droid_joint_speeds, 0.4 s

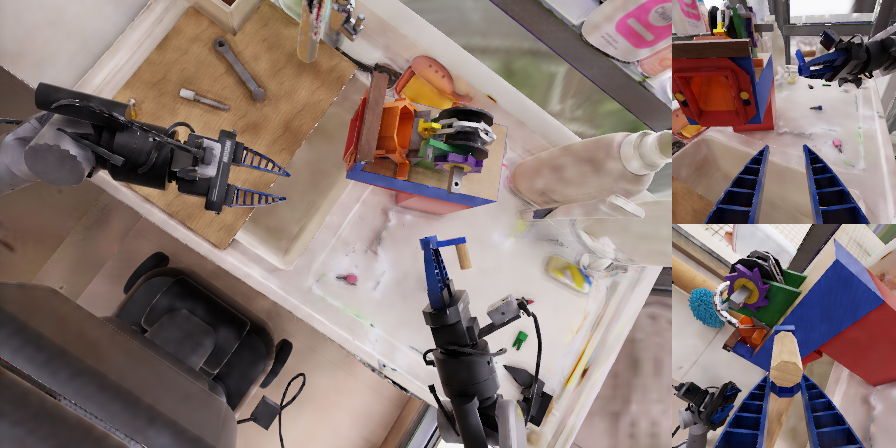R joints 2 -78 27 -92 -17 -53 5, 395 -264 164, 65 76 1, 45 -38 -81, 28. L joints -4 37 -17 -129 79 39 134, 337 -11 161, 41 -90 -17, -91 -41 1, 33. Camera 249 -71 743, 15 -8 -98, 56 -81 15

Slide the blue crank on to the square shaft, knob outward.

[0.45, -0.02, -0.39, -0.69, -0.66, 0.60, -0.02, 1.00, 0.00, 0.00, 0.00, 0.00, 0.00, 0.00, 0.00, 0.68]
